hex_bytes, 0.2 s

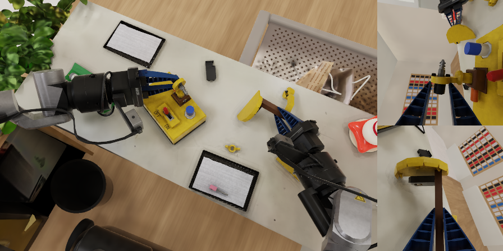R 240 708 248, -31 33 89, 47 -76 45, 12. L -39 633 303, 98 8 16, -6 99 -14, 30. Camera 758, 0 96 29, 100 0 0

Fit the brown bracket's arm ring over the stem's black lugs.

8D38B87A582D7D5819FFF7FB7F86F08028047F9B35
